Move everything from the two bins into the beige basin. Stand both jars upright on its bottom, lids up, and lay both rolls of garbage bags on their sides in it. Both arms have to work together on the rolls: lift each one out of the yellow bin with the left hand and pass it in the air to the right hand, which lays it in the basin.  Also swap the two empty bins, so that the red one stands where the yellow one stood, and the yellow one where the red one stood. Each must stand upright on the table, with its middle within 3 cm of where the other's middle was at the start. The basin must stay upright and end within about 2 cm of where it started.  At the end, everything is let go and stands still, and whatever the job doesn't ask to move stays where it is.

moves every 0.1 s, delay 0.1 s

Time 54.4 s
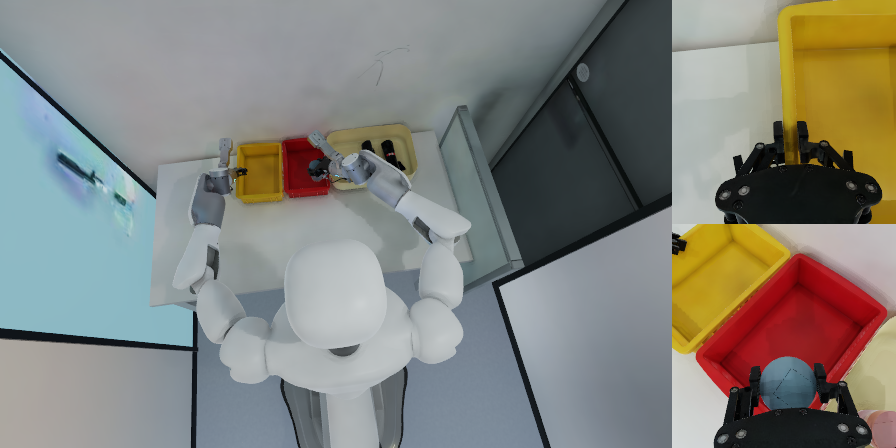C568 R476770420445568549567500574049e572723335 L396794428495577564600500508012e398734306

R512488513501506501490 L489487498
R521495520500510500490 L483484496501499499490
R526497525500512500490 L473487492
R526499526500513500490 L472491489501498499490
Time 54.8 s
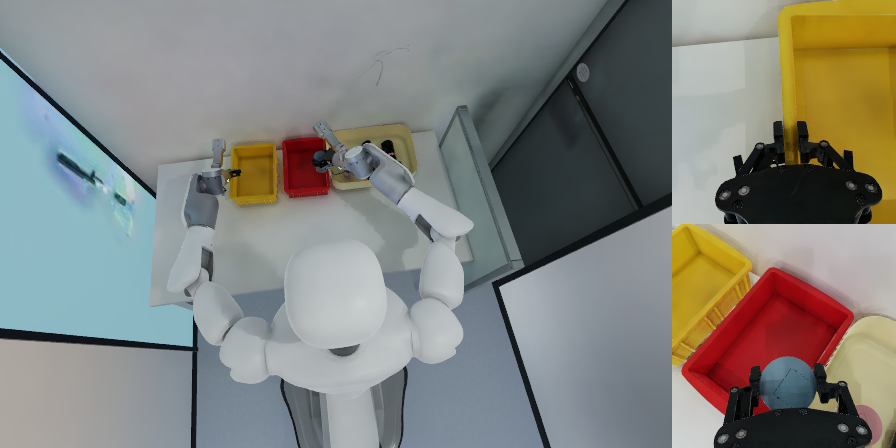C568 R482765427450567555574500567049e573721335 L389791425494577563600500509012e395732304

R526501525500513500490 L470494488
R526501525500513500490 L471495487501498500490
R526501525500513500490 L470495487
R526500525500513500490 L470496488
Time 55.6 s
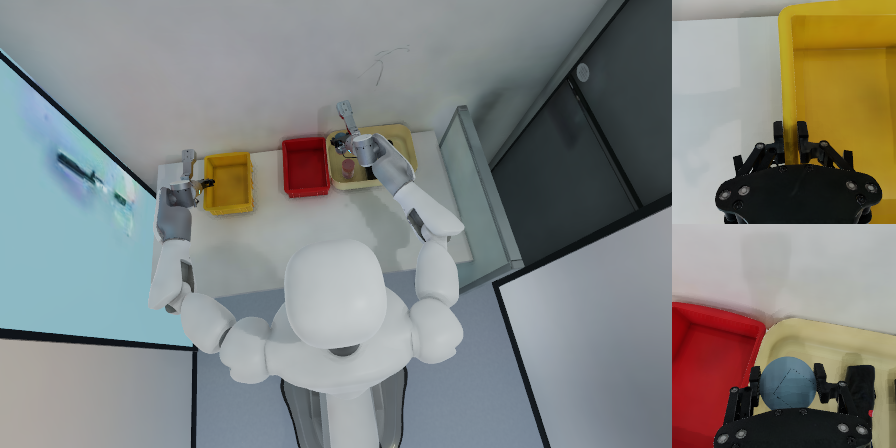C568 R502765447473567569593500537049e566722336 L365790412491577563599500514012e385730293

R512517512500506500490 L468496488501498500490
R507526506500503500490 L468495488
R505536501 L468494488501498500490
R503535500 L470494489
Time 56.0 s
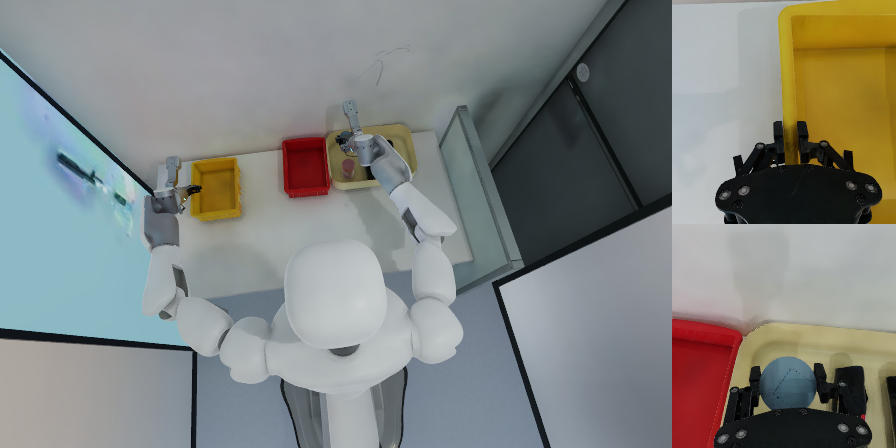C568 R505772452477567571596501529049e562724337 L353791406490577562599500516012e382728289

R503524500 L481493494501498500490
R502519500 L487496497
R502518501 L490498498
R502520500 L489499498
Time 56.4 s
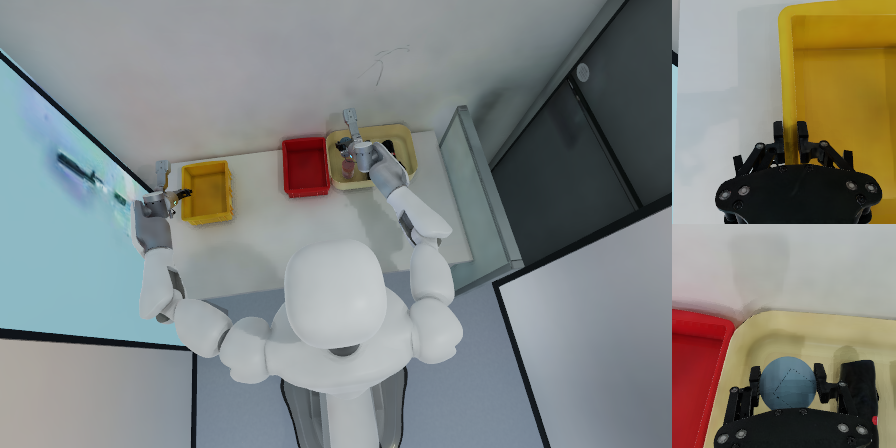C568 R506781452478567571596501529049e560727336 L346791402489578562598500517012e381727288

R503516500 L490498498
R502511500 L494497500
R502509500 L497498501
R502509500 L499500502502499500490
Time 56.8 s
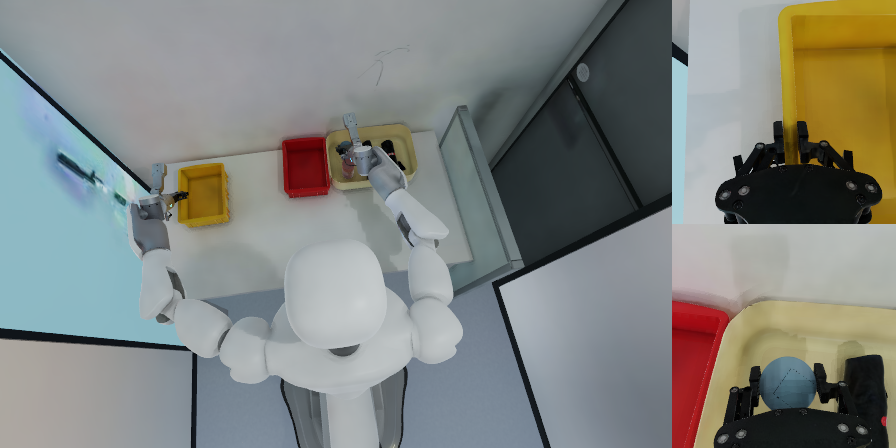C568 R506786451478567571596501529049e559729336 L342792401488578562598500518012e381728288

R502510500 L499502502
R502510501 L500502501
R502509501 L499502501
R502507500 L500502501
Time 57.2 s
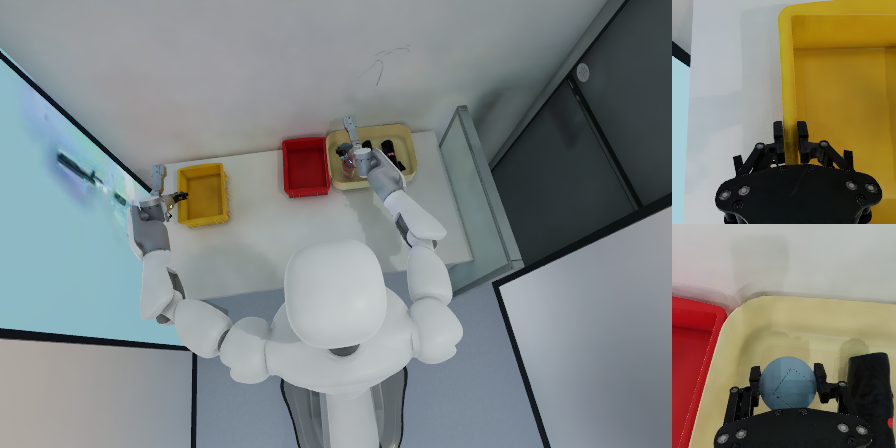C568 R506789452478567571596501529049e557730335 L341794401488577563598500519012e381728288

R502504500501500499515 L501501501500500500521
R502502500501500499515 L501500501500500500521
R503502500500500499513 L502500502500500500517
R504502501 L502499502
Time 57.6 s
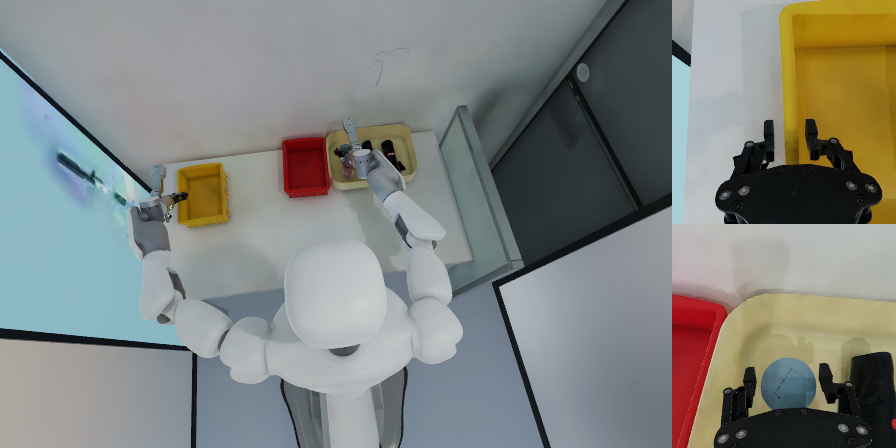C568 R505790451478567571596501530060e557731335 L341794400488577563598500519029e381728288

R503502501 L502499502
L502499501
L502499502
R503501500 L502499502
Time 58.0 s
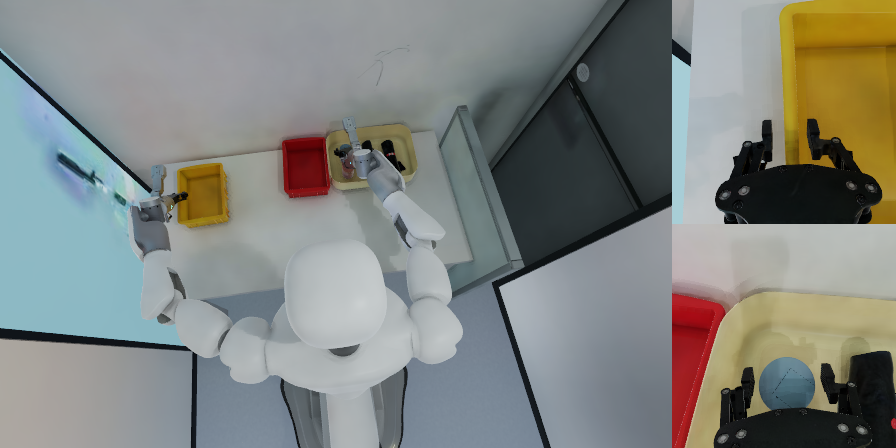C568 R505791451478567571596501529062e557731335 L341795401487577563598500519031e381728288

R503501500 L502498502
R502501500 L503498502
L503498502
L502498502
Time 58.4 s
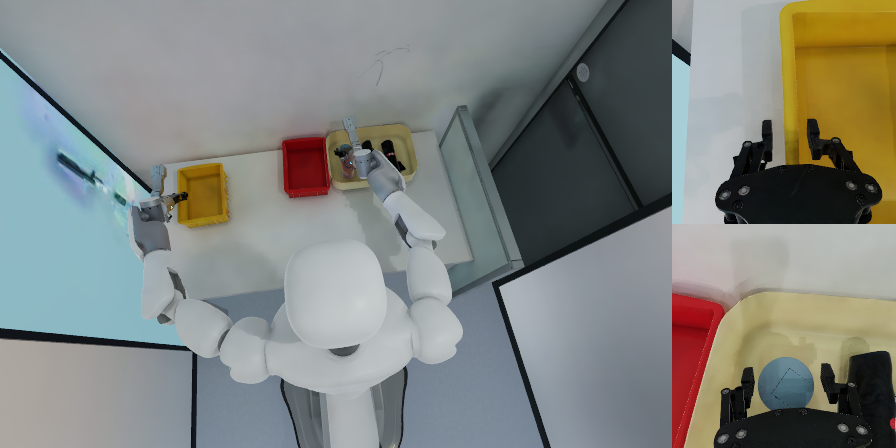C568 R506791451478567571596500529062e557731335 L341795401487577563598500519031e382729288

L501498502
L501498502
L502498502
L503497502
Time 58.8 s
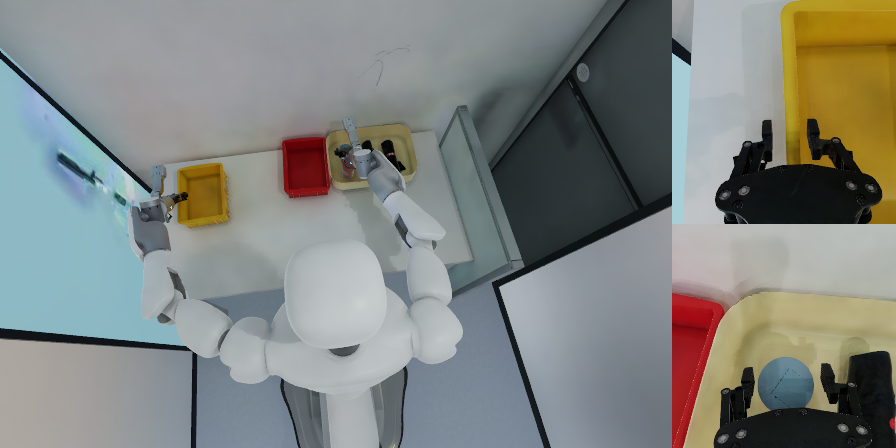C568 R506791451478567571596500530062e557731335 L341795400487577563598500519031e382729288

L503497502
L502497502
L501498501
L501498501
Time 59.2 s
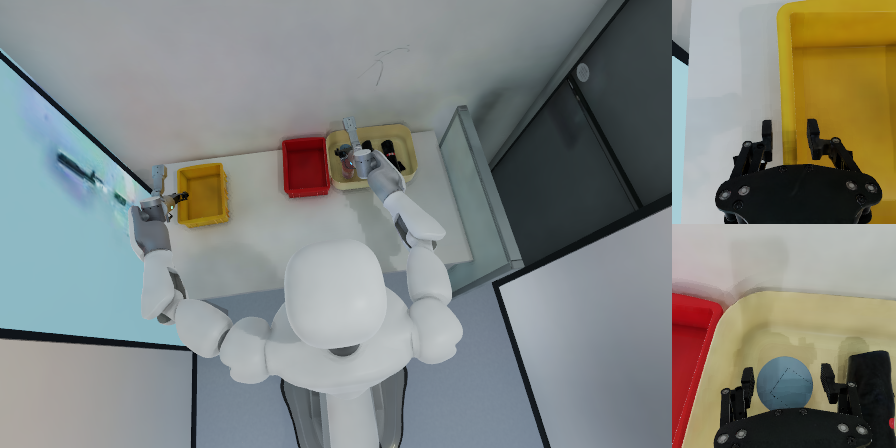C568 R506791451478567571596500529062e558731335 L342795401488577563598500519031e381728288

L501498501
L500497501
L500497501
L500498501
L500498501
L500498501
L500498502
R501488497 L501485500
R502477494 L502473499
R504467490 L507466501
R507464486501501502500 L513468502
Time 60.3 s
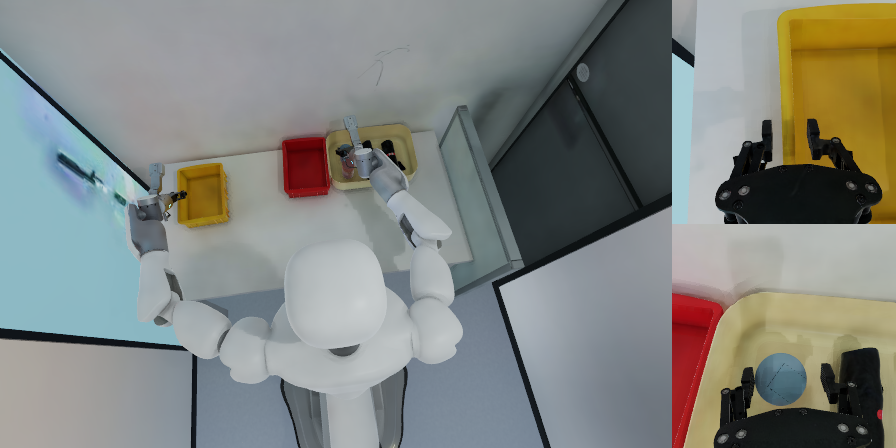C568 R507786449479568571596499529062e563730335 L342789400488577562598500519031e380727286

R513471484 L524479506501502500500
R516480482500501501500 L530489509
R520487480499502500500 L535496510
R520488480 L537499509
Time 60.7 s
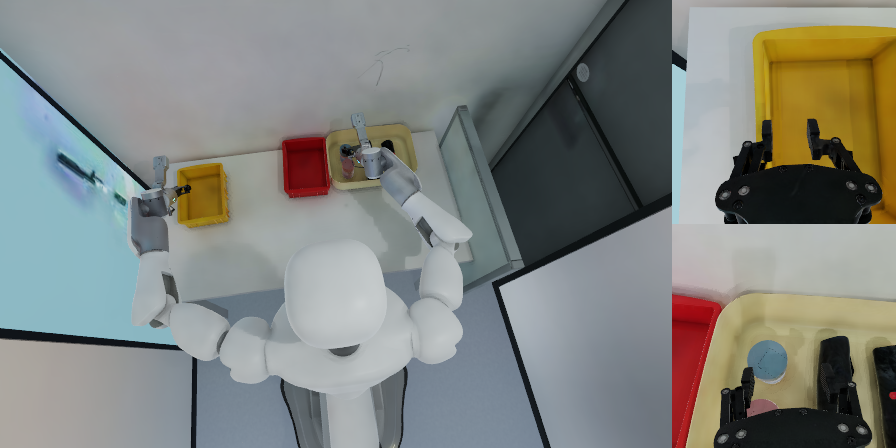C568 R514776443481567572596499526062e576729333 L350782402487577563598501519031e379726284

R521488480500502501500 L539500510500502499500
R522488480 L538500510
R520488480500502501505 L538499510500502500500
R522488480500502501505 L538499510
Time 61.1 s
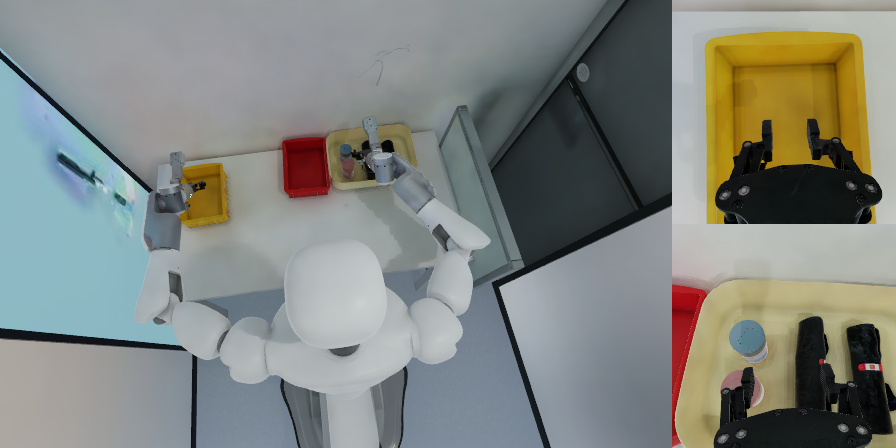C568 R524772435483567572597500523063e587730328 L364782406488577563598500518031e380728285

R521489480500502501505 L538499510501502500500
R522488481 L538499510
R516490484500501500500 L538500510500502499500
R514491487 L538499510
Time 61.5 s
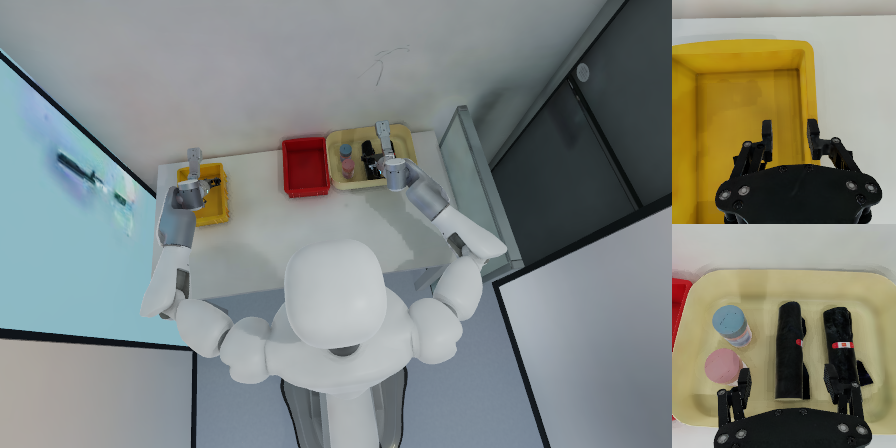C568 R533767428485567573598500520068e597729322 L377782410489577563599501517031e383730289

R505495493 L537499509
R502498498 L538499509500502500500
L538499509
L538499509501502499500
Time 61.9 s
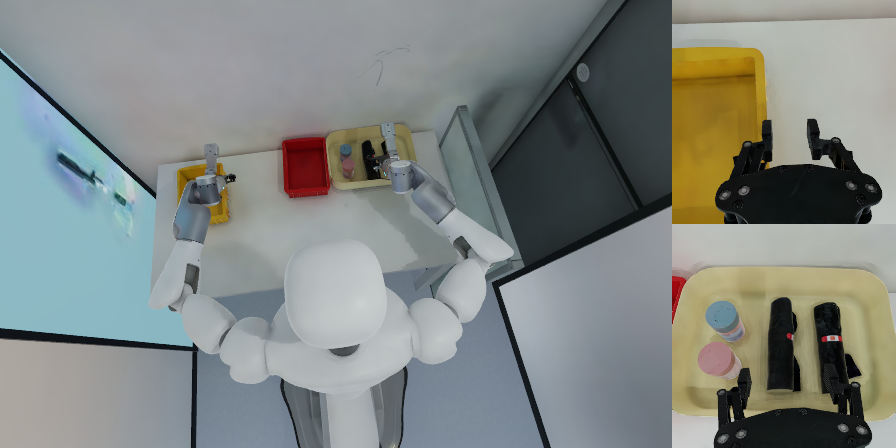C568 R536766426485567573598500520068e600729320 L391782414489577563599501516031e387733294

L538499509
L537499509500502500500
L538498510
L537498510
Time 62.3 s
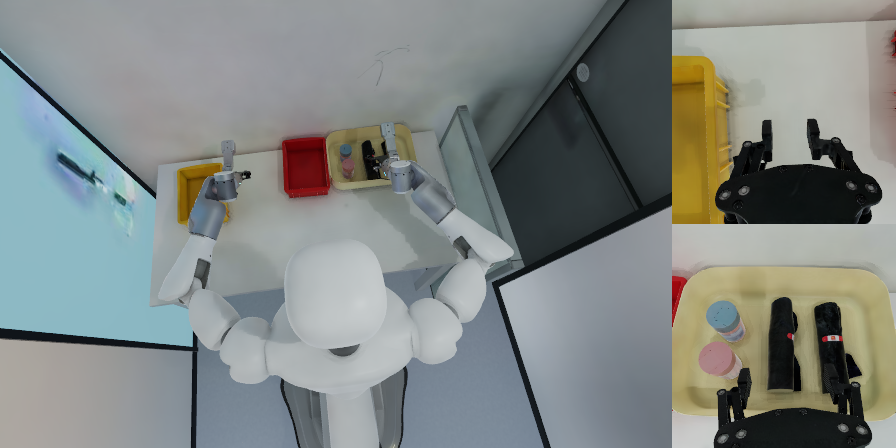C568 R536766426485567573598500520068e600729320 L405782417490577563599501514031e392735299

L536497510
L536496510501502499500e515498514
L536496510e516497514
L534497510
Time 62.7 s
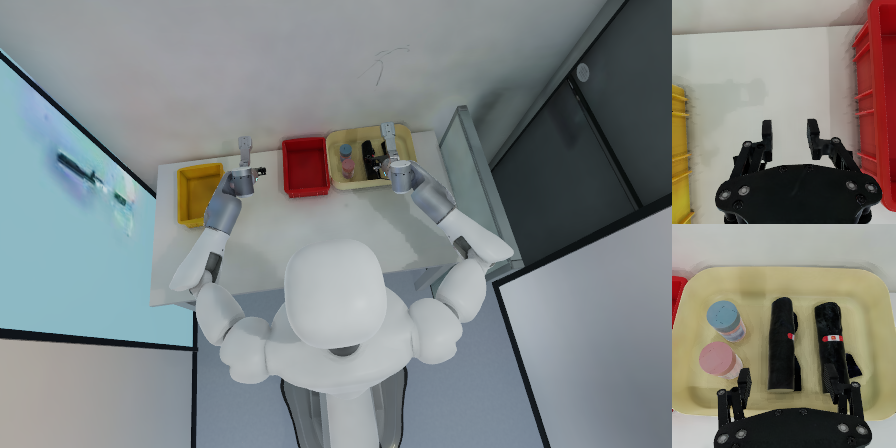C568 R535766426485567573598500520068e600729320 L418782421492577563599500513031e398736305

L537498510
L534497509
L522497506
L518497505500501500505
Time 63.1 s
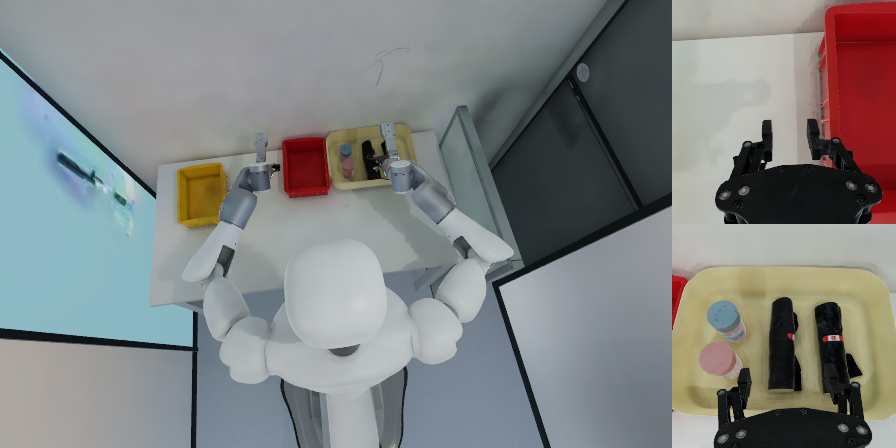C568 R535766426485567573598500520068e600729320 L431782425492577564599500512031e405737310

L517498506500501500505
L520497505
L515498504
L510498503
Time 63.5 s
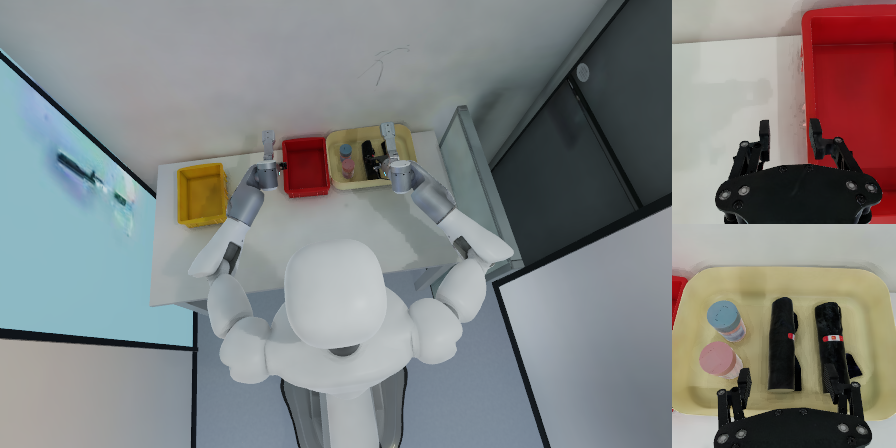C568 R535766426485567573598500520068e600729320 L437782427493577563599500511035e409736313

L509498503
L508497503
L510497503
L509497503
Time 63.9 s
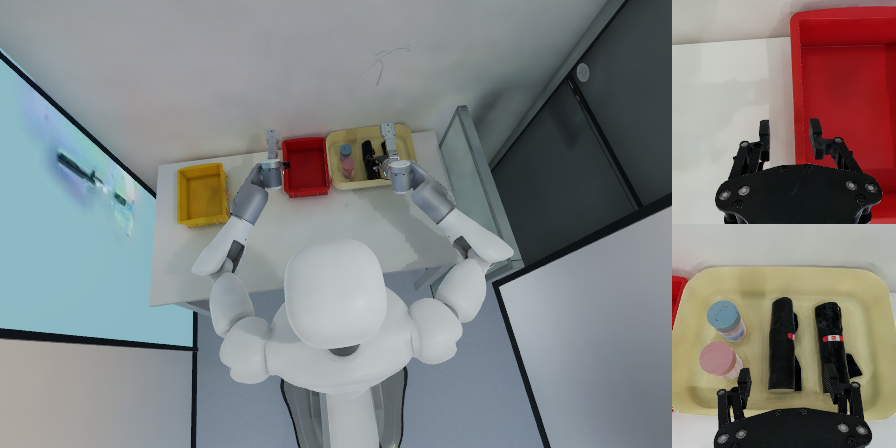C568 R535766426485567573598500520068e600729320 L440782427493577563599500511035e411736314

L509497503
L507497503
L505498502
L503498501
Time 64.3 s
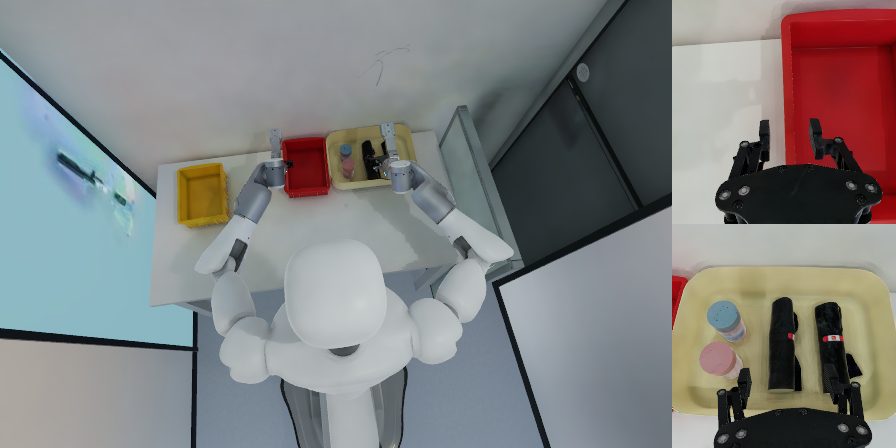C568 R535766426485567573598500520068e600729320 L442782428493577563599500511035e413736315

L501498501
L502498501
L502498501
L502498501
L502497501
L502497501
L501498501
hold
hold
L501498500
L501498500
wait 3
L500506503
L499513506
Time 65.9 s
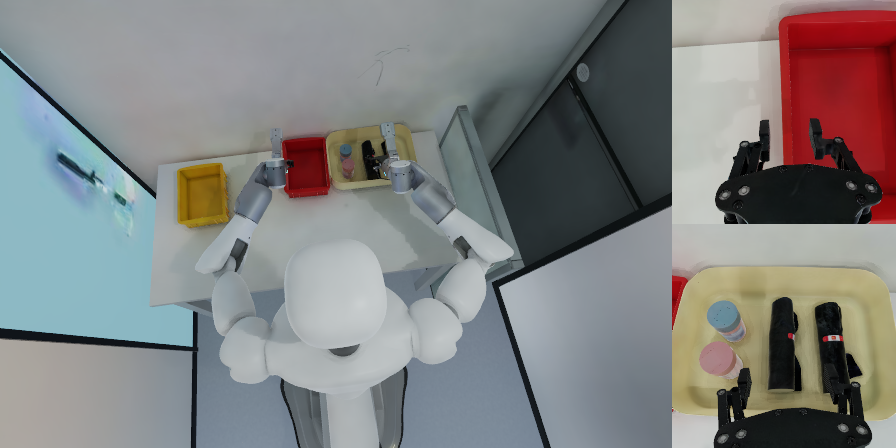C568 R535766426485567573598500520068e600729320 L443782429493577564599500511035e414736315

L499519507500501500494
L499519506500501500494
L499516504
L500514503
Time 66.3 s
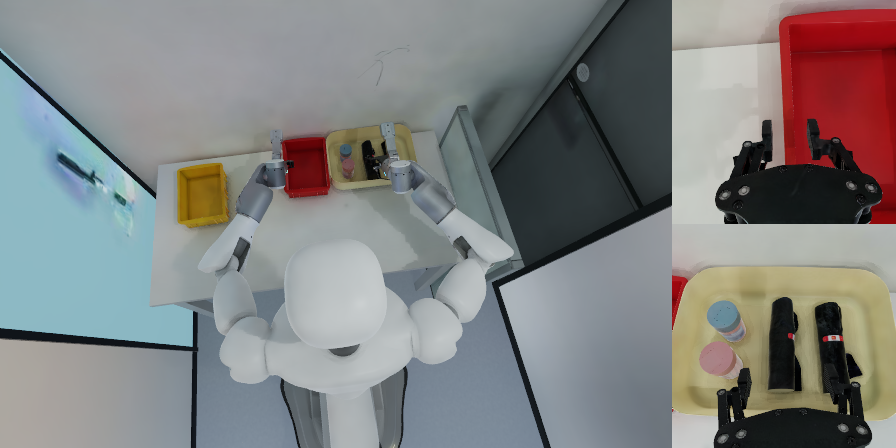C568 R535766426485567573598500520068e600729320 L442787432494576564599500510031e415737316

L500512502
L500511502
L500510502
L500507501
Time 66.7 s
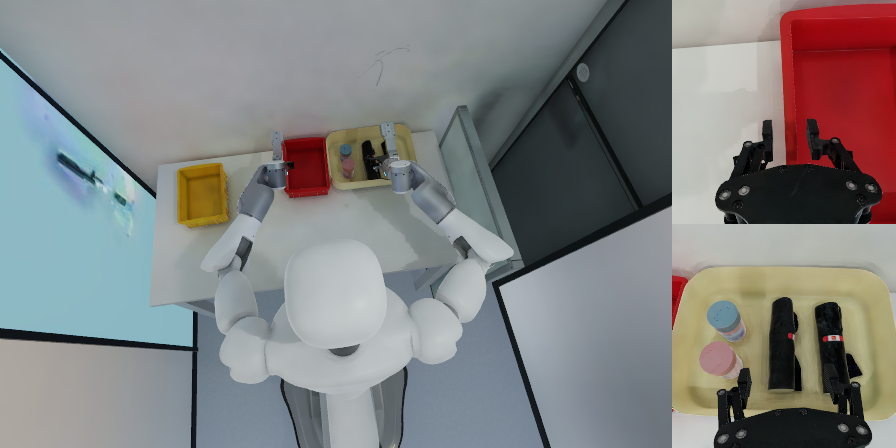C568 R535766426485567573598500520068e600729320 L442791433494576564599500510030e417737316

L500507500
L501508501
L501508500
L500506499499500500470
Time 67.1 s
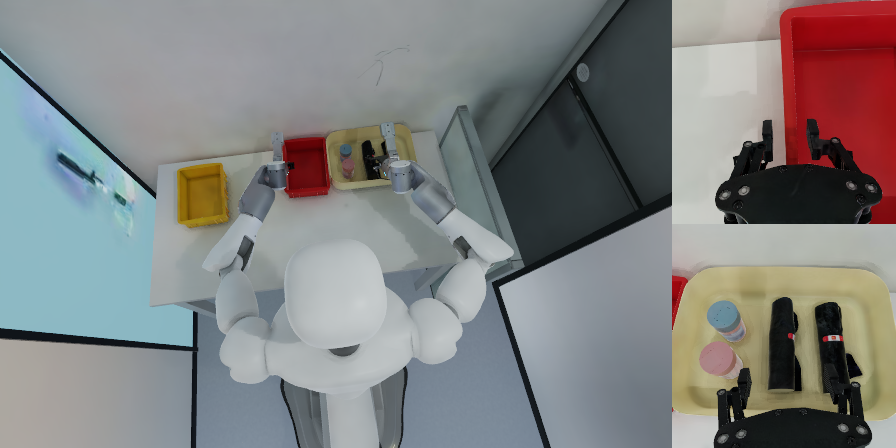C568 R535766426485567573598500520068e600729320 L442793433494576564599500510030e418737317

L500504499499500500470
L501503499500500500482
L501502499500500500490
L501502499500501500490
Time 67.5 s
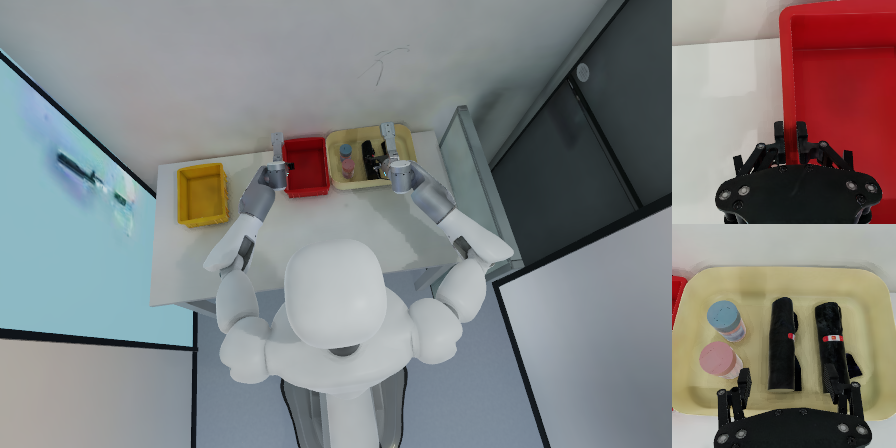C568 R535766426485567573598500520068e600729320 L442794434494576564599500510011e418737317

L500502499499500500490
L500502499
L500502499
L499502499
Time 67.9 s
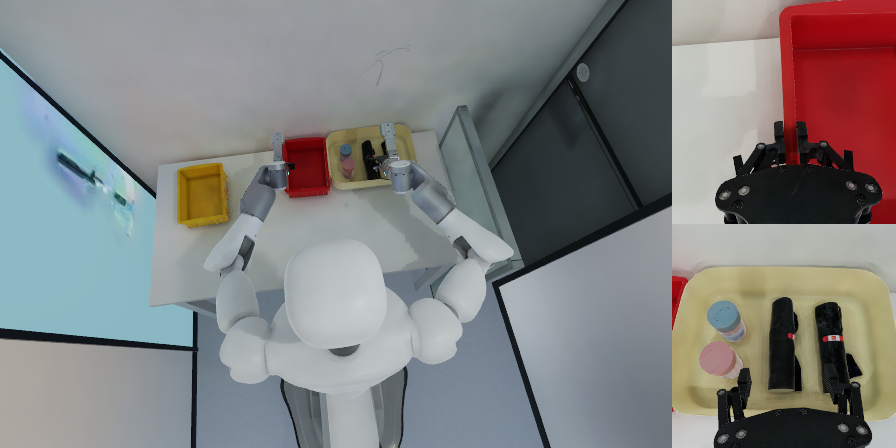C568 R535766426485567573598500520068e600729320 L442794434494576564599500510011e418737317

L499502499
L499502499
L499502499
L499502499
L500502499
L500502499
L500502499
L500502499
L500502499
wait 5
L496496499
L493490499
L483487499
L475484501
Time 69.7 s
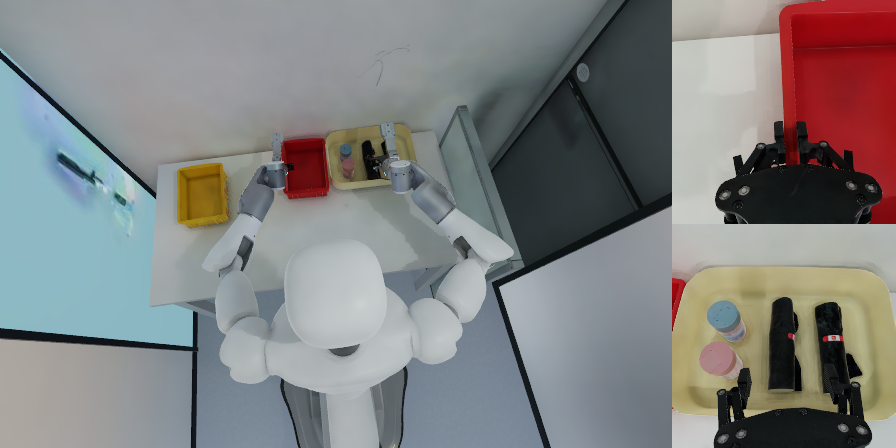C568 R535766426485567573598500520068e600729320 L440794432494578563600500510011e417737316

L467486501
L466488501
L463491500
L464491500
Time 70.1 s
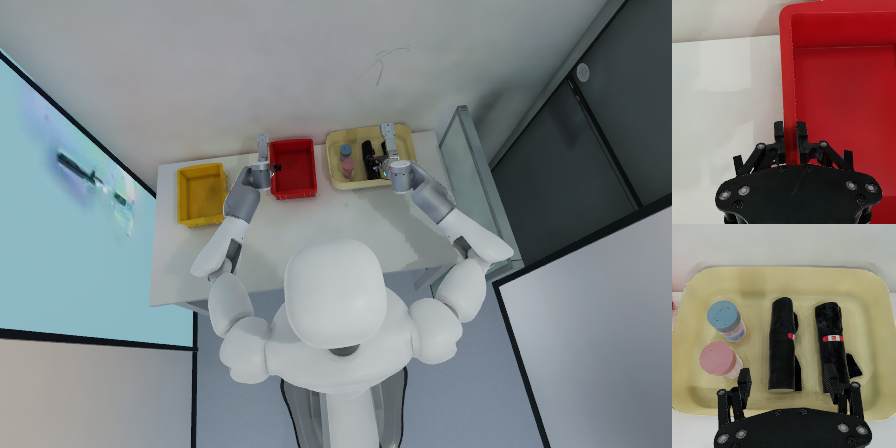C568 R535766426485567573598500520068e600729320 L428792430494578562599500510011e409736313

L464491501
L464491501
L463491500
L462491500
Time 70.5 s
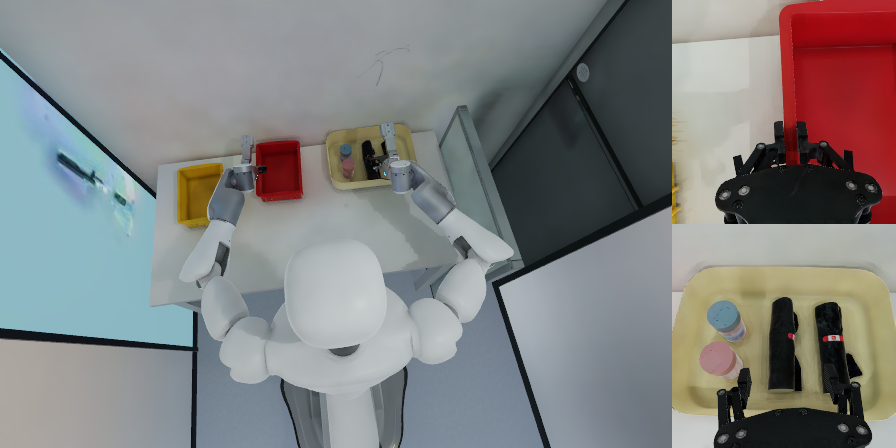C568 R535766426485567573598500520068e600729320 L414792428494578562600500510011e403734309

L464491500
L468491501
L476491502
L482493502
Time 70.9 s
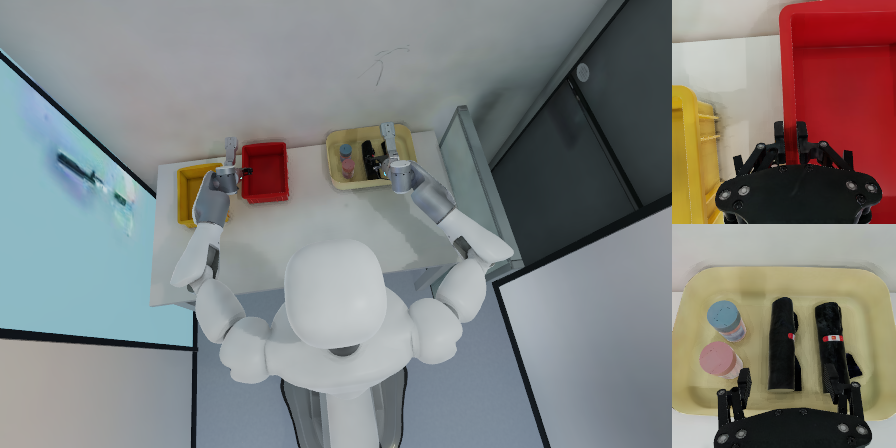C568 R535766426485567573598500520068e600729320 L401792427494578562599500510011e398732307

L485495502
L485495503
L488494503
L491493504
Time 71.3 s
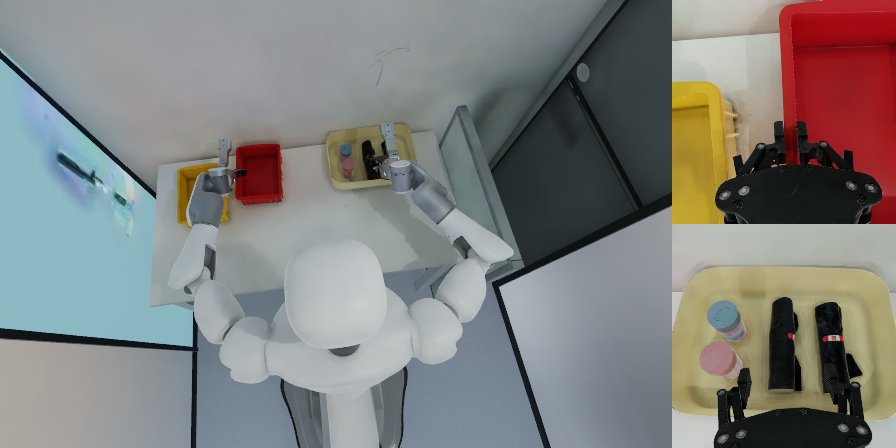C568 R535766426485567573598500520068e600729320 L395793426494578562599500510011e397731306

L494495504
L496497504
L497499504
L498501503
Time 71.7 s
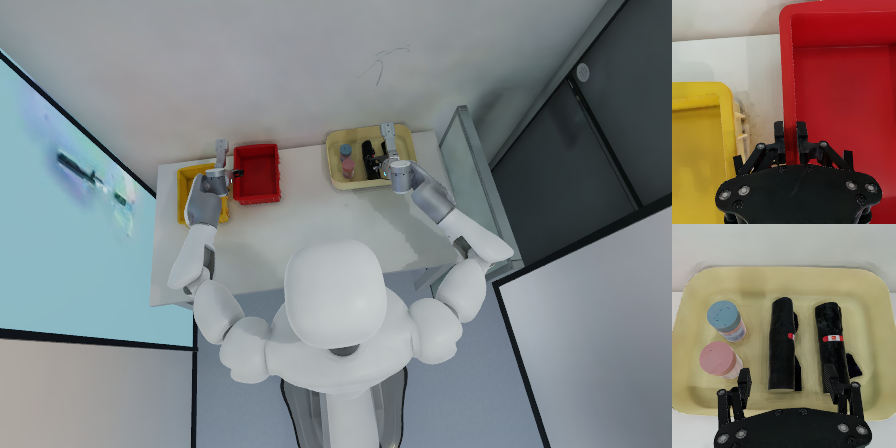C568 R535766426485567573598500520068e600729320 L393794426494578563599500510011e397731306

L499500502
L500500501501501501520
L500500501501501501520
L501500501501501500517
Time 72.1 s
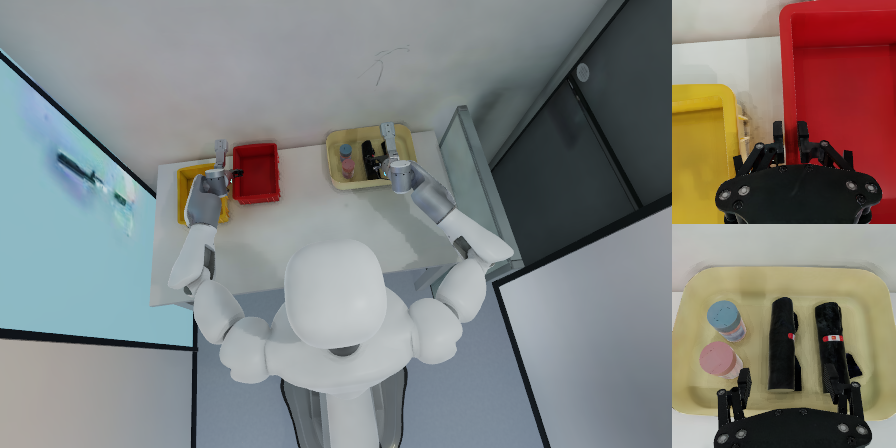C568 R535766426485567573598500520068e600729320 L392795426493577563599500510019e397732306

L501496503
L500495502
L499495502
L499495502
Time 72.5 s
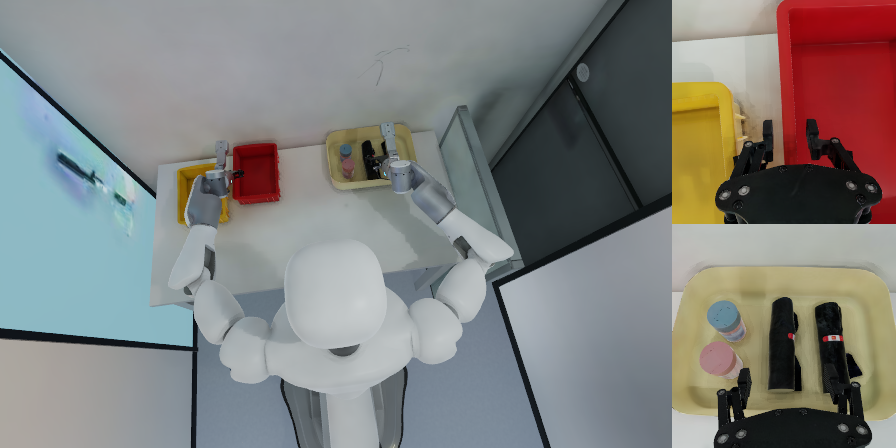C568 R535766426485567573598500520068e600729320 L393795426494577563600500510030e397732306

L500496502
L500496502
L500495502
L499495503
L499495503
L500495503
L501494503
L501494503
L501494503
L501494503
L501494503
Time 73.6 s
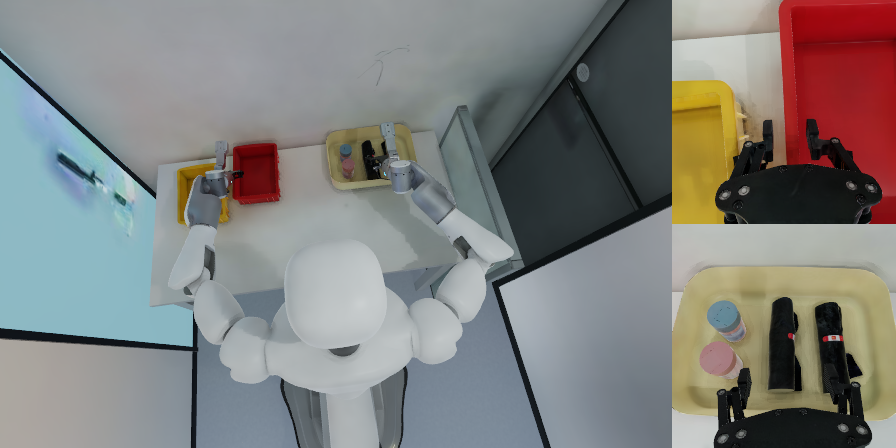C568 R535766426485567573598500520068e600729320 L392796426494577563600500510030e397732305

L500495502
L499497501
L499498501
hold
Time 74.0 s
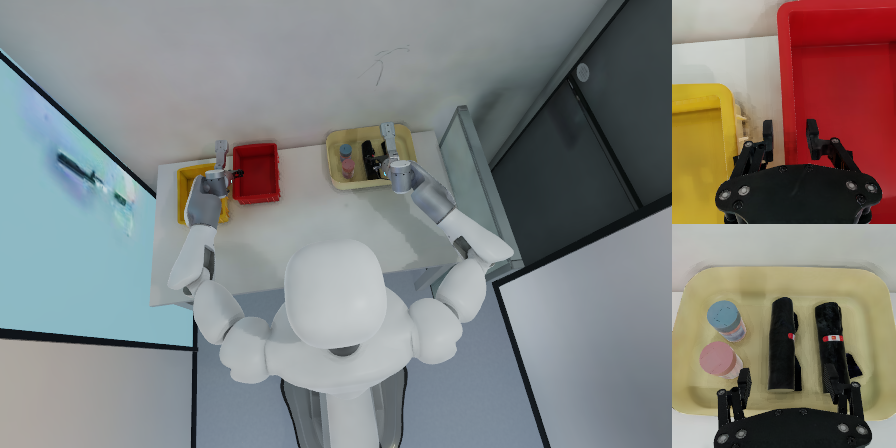C568 R535766426485567573598500520068e600729320 L392794426494577564600500510030e396731305

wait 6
L500487499
L500475497
L494469494
L488471490500499500500
L478482486
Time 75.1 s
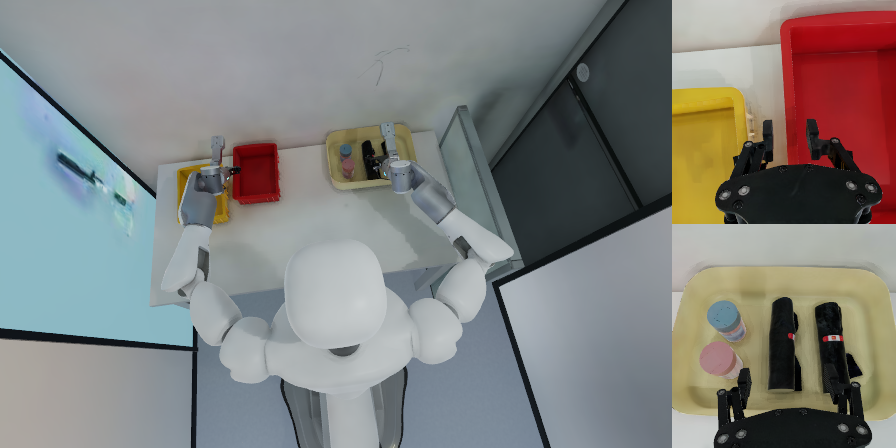C568 R535766426485567573598500520068e600729320 L391785424494577564600500510030e393729303

L473492485500499500500
L468499482
L469502482500498500500
L468503481
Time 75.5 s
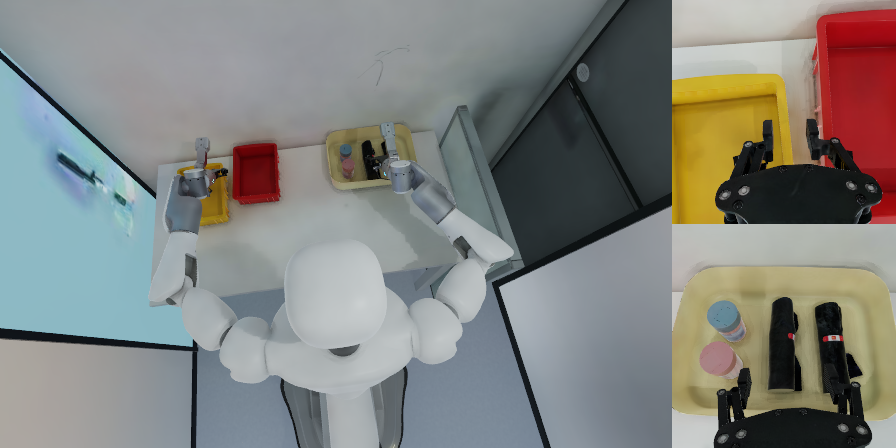C568 R535766426485567573598500520068e600729320 L380781418493576564599500512030e387727297

L469503481499498500500
L468502482
L470503482
L468502482499498501500
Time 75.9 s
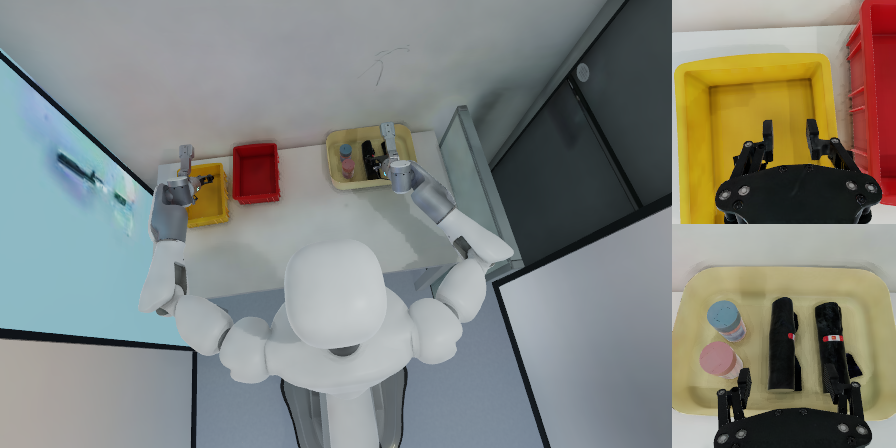C568 R535766426485567573598500520068e600729320 L368781411492576564599500514030e382725290

L467501481
L468501482500498500505
L468501483500498500505
L479502489
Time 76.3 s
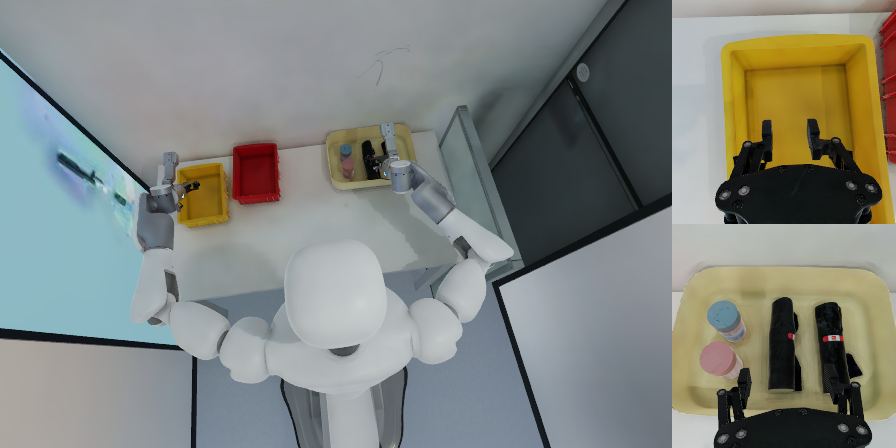C568 R535766426485567573598500520068e600729320 L356781404490576564599500516032e379724285

L484502490
L485501491500499500500
L482501490
L486501492
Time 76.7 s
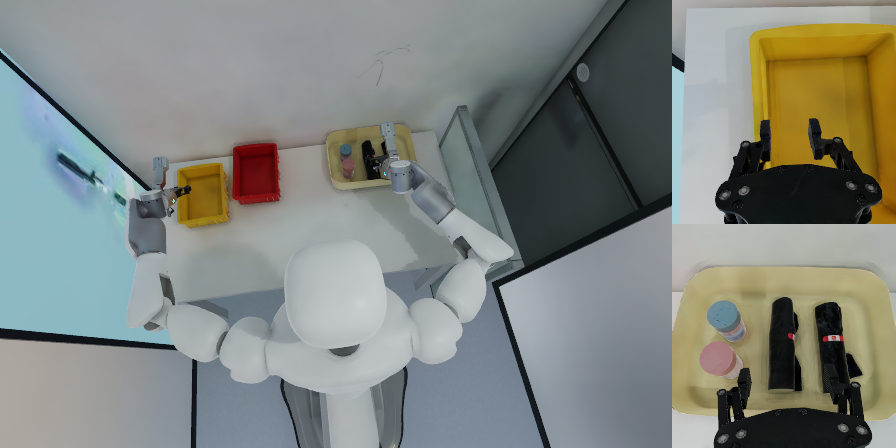C568 R535766426485567573598500520068e600729320 L349781400489576564599500517034e377723282

L491501495
L492500496
L493500496
L491501495
